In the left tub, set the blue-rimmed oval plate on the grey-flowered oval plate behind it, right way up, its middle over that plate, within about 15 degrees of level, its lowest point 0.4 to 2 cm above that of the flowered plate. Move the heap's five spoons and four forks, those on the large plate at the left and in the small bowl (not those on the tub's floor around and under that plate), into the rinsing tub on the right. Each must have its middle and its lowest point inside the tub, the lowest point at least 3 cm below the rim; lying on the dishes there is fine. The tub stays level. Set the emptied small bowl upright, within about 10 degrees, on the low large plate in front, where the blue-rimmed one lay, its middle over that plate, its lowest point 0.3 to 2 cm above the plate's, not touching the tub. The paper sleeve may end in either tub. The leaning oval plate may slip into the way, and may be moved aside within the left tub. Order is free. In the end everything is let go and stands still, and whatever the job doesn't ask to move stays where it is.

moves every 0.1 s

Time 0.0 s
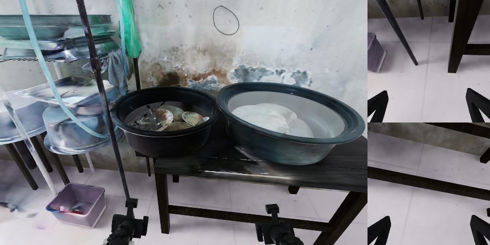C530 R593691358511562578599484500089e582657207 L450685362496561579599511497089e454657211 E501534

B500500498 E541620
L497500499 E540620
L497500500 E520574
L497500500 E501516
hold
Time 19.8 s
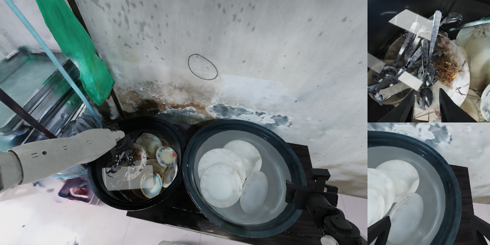C555 R601658300520562576598483487089e625620156 L421714360484594531587499549028e381596272 E508555

L489564502499497501500e531542499
L497544498
L504524500
L501513506
L500508506e509512497
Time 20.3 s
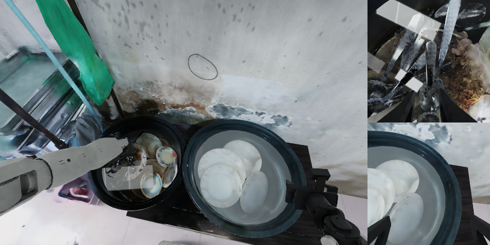C555 R601658300520562576598483487089e625620156 L418731361483594530587500550028e390609272 E508555

L499505503e507511494
L502506497
L503507492
L502504495
hold
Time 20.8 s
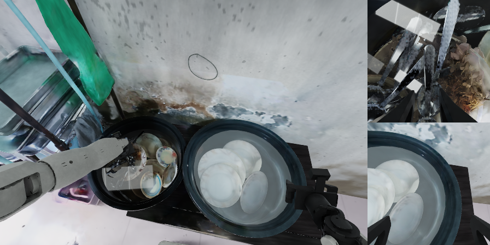C555 R601658300520562576598483487089e625620156 L419732362483594530586500550028e392611271 E508555

hold
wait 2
L502503499
L503506499499501500500
L504511500499502499500
L505515501500503499500
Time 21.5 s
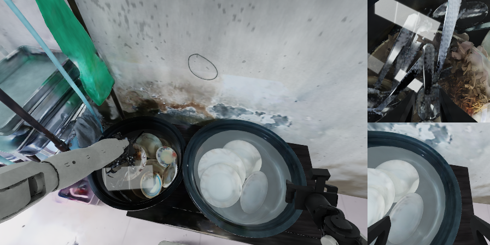C555 R601658300520562576598483487089e625620156 L419736362484594530587500549028e394613271 E508555

L503514501e512512498
L502512501e512512497
L502511499
L500509498
L500503500
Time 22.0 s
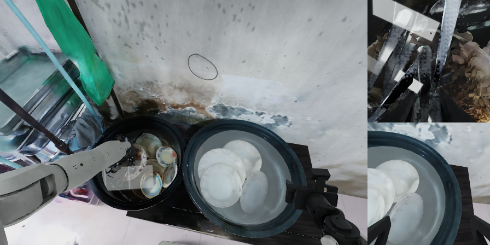C555 R601658300520562576598483487089e625620156 L419741363484594530588500548028e398617271 E508555

hold
hold
hold
L500499500500500500472
L500499500500500500472
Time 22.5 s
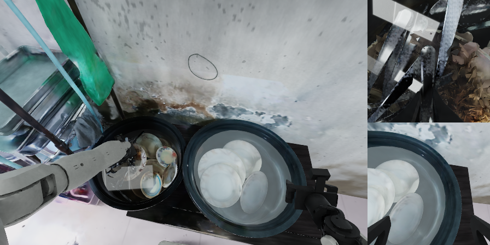C555 R601658300520562576598483487089e625620156 L419741363484594530588500548013e398617271 E508555

L500499500500500500487
L500499500500500500489
L500499500500500500489
L500499500500500500489
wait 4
L500495500
L500491500
L500483500
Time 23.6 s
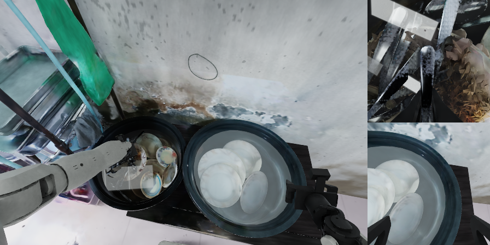C555 R601658300520562576598483487089e625620156 L421739362485594530589499547012e397616271 E508555

L498477500
L498470501
L499465503
L502469504e485490493
L502476504e490494494
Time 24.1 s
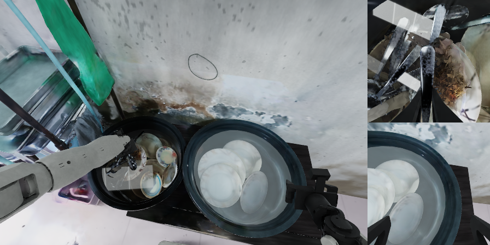C555 R601658300520562576598483487089e625620156 L423727363485594530588499547012e391611269 E508555

L500489499
L497499493
L496501496
L495499499
L496498500
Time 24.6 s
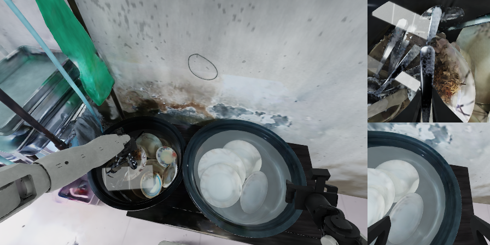C555 R601658300520562576598483487089e625620156 L424725363485594530588499547012e390611268 E508555

L496498500
L497498500
L498499500
hold
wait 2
L506493498500502500490
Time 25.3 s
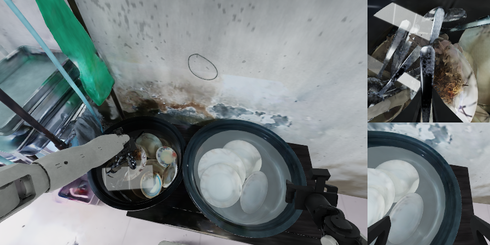C555 R601658300520562576598483487089e625620156 L423725362485594530588499547012e389610268 E508555

L511487496500503499490
L523475493500506498490
L529465493500508497490
L542457491501510496490
L548453489501511496490
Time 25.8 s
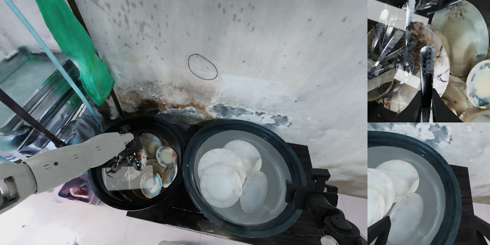C555 R601658300520562576598483487089e625620156 L438711357492595531593496535012e384606267 E508555

L557458485501513495490
L562464485501513495490
L566475483501512495490
L569484481501513495490
L575491479500513495490
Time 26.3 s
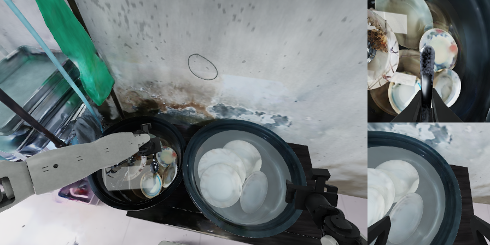C555 R601658300520562576598483487089e625620156 L467698349506594532598489515012e386606269 E508555

L577493478500513495490e526522509
L578494479500513495490e530523510
L577494478500512495490
L576495478500512495490
L576494479500513494490
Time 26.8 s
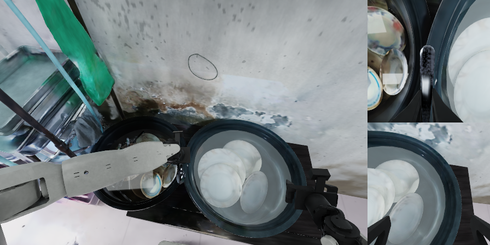C555 R601658300520562576598483487089e626620156 L502697338519594529598482494012e400616274 E508555

L576492481501513494490
L575492481501512495490
L576500481501513495490
L576508481500514494490
L568525484500514494490
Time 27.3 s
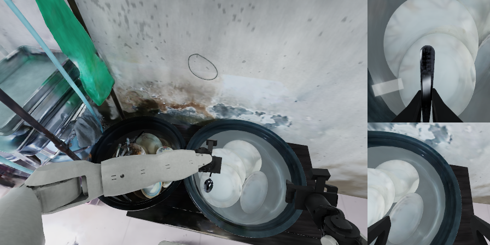C555 R601658300520562576598483487089e626620156 L536700329533591524592474472012e419624279 E508555

L559538487500514494490
L542547492500512496490
L531549496500511497490
L522541499501508498490
L517533501501506498490e527511494
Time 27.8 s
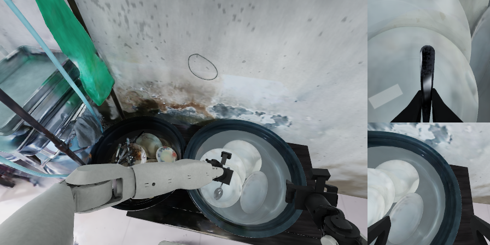C555 R601658300520562576598483487089e626620156 L552723326542589517584470454012e436630280 E508555

L515520500500504498490e520509493
L513513497499503498490
L509505496
L505500499
L503498499
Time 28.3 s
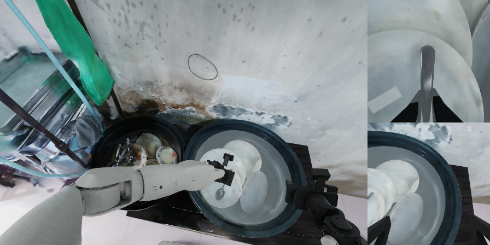C555 R601658300520562576598483487089e626620156 L555728326544588515581467452012e441632279 E508555

L503498499
L504498500
L503497500
L503497499
L502498499
L502499499
L501499500
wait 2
L500499500500500500521
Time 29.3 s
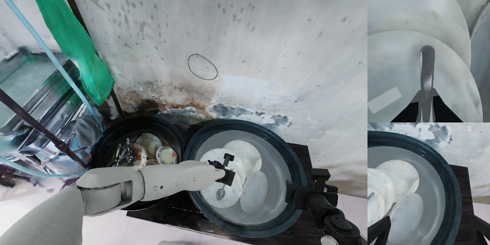C555 R601658300520562576598483487089e626620156 L556728326545588515581467452013e442632279 E508555

L500499500500500500521
L500499500500500500517
hold
hold
hold
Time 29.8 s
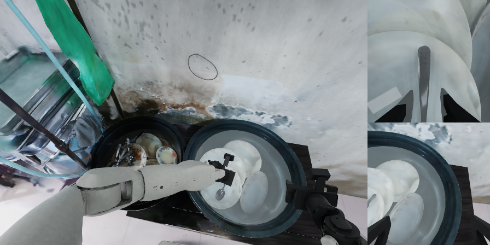C555 R601658300520562576598483487089e626620156 L556728326545588515581467452031e441632279 E508555

hold
hold
hold
L498491500501498501500
L495482501501497501500
L492465500501496501500
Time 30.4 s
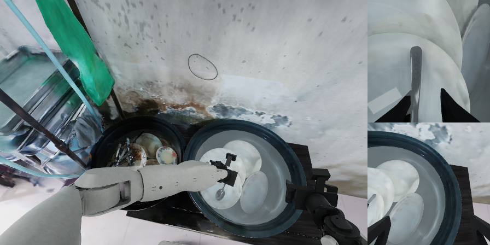C555 R601658300520562576598483487089e626620156 L557723324544588517582469452031e439632279 E508555

L484455503501494502500
L472445507501491503500
L464440509502489504500e463494490
L448454515503489504500e457492487
L435476516502489504500
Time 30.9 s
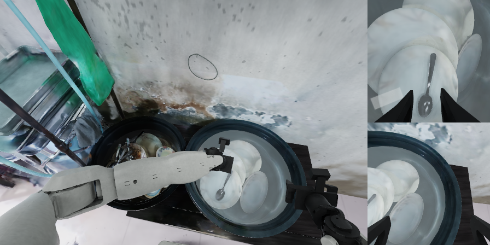C555 R601658300520562576598483487089e626620156 L542695331536589528590474465031e423628277 E508555

L423498519500490506500
L419504525501489506500
L422502529502489505500
L424500529502490504500
L424501528502490505500e464484484
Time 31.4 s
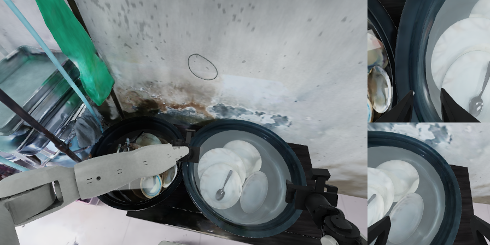C555 R601658300520562576598483487089e626620156 L506696343523591535597483481031e403620272 E508555

L423502526502489505500e467485482
L424505522501490505500
L424507522501490505500
L422508525502489505500
L423508526502489504500
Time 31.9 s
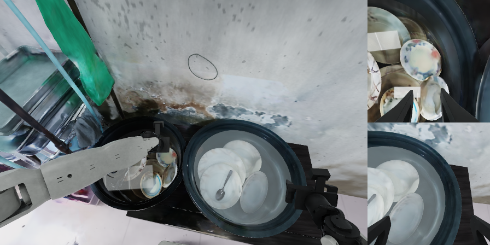C555 R601658300520562576598483487089e625620156 L471698356510591541599490497031e390613266 E508555

L424514522502490504500
L425519519502490505500e487495486
L427523516501490505500e492500486
L432527512501490504500
L438527510501491504500
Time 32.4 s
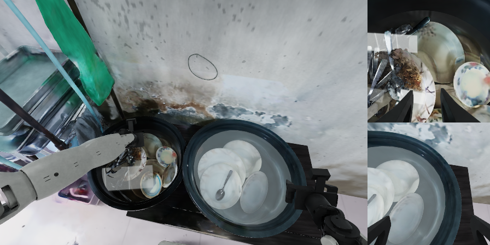C555 R601658300520562576598483487089e625620156 L437708366498589545599496513031e385611262 E508555

L440523512501492504500
L451525516501493503500
L461528518501494503500
L479530519501497501500
L496530519e529521511
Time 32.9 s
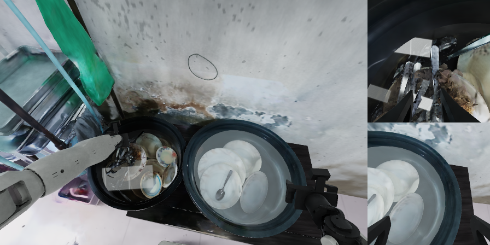C555 R601658300520562576598483487089e625620156 L415722374489588546598501522031e390614264 E508555

L501527516e530520510
L503525512
L501520507
L499514508
L500507508
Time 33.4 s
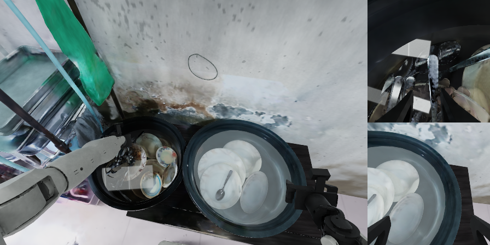C555 R601658300520562576598483487089e625620156 L415732379490588546597500522031e400621268 E508555

L501504507
L501501503
hold
hold
hold
L500503502
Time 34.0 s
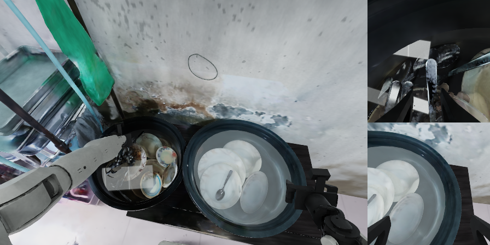C555 R601658300520562576598483487089e625620156 L415733380490588546597500522031e403622270 E508555

L502506504
L504511507500499501500
L507514510
L508514510
L506512509
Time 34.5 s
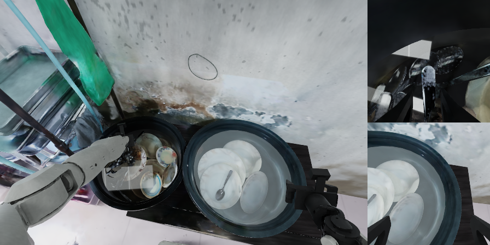C555 R601658300520562576598483487089e625620156 L416740383489588545597501523031e411624273 E508555

L502507507
L500504505
L500502502
hold
hold
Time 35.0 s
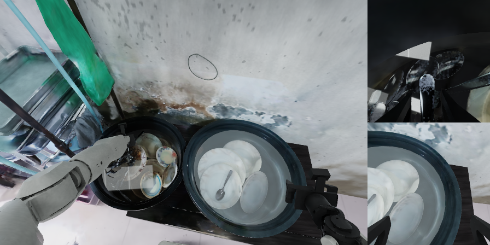C555 R601658300520562576598483487089e625620156 L416742385489588545597501523031e416625276 E508555

hold
hold
L501499500500500500469
L501499500500500500469
L501499500500499499484
L501499500500499500487
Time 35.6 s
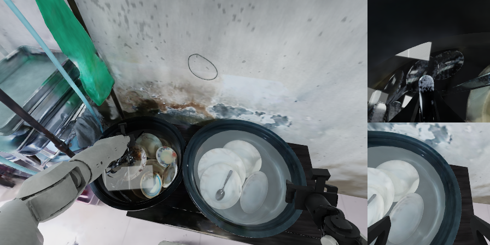C555 R601658300520562576598483487089e625620156 L416742385488588546597501523015e415625276 E508555

L501500500500500500487
L501499500500500499487
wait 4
L499495500
L499491500
L500484500
L494477499
L494470499
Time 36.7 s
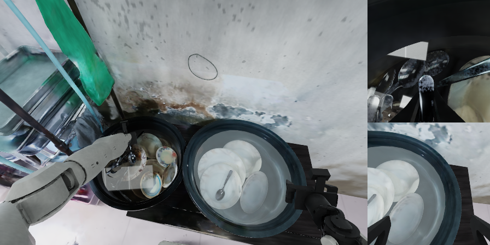C555 R601658300520562576598483487089e625620156 L420736385490588546597499523015e410624274 E508555

L495467499
L498472500
L499479499
L498490498
L497497498
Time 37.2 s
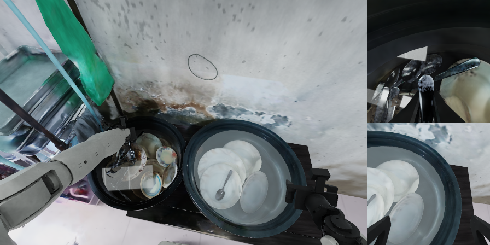C555 R601658300520562576598483487089e625620156 L421726385490588547597499523015e402620271 E508555

L495500498
L495499498
L496499499
L495499499
L496499500
L497498500
L498498500
hold
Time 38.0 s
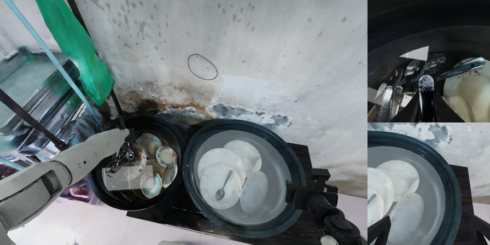C555 R601658300520562576598483487089e625620156 L420726385489588546597500523015e402620271 E508555

hold
hold
hold
L506494498500501500490
L511488496500502500490
L522476492500505498490
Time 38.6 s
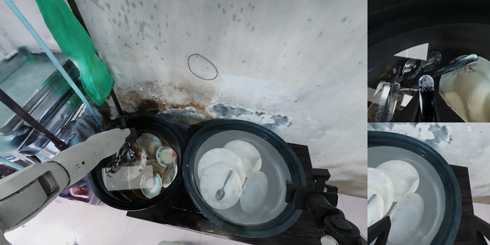C555 R601658300520562576598483487089e625620156 L424723384491588546598499521014e400619270 E508555

L528467490500507497490
L536458486500508497490
L542455483500509497490
L553459480500510496490
L557466478500511496490e494501489
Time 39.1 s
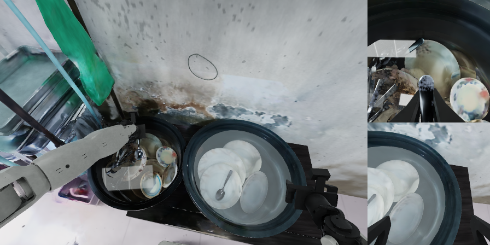C555 R601658300520562576598483487089e625620156 L444703376502589546600494507014e391614266 E508555

L560476475500511496490e502508490
L565487471499510496490
L570496467498511495490
L573498469499511495490
L571496472500510496490
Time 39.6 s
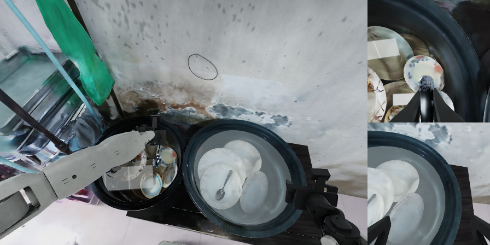C555 R601658300520562576598483487089e625620156 L474697363516589544599487490014e395619263 E508555

L570495473500510496490e526522497
L572495473500511495490e528523496
L572498470499510495490
L572498469499510495490
L571495472500510495490
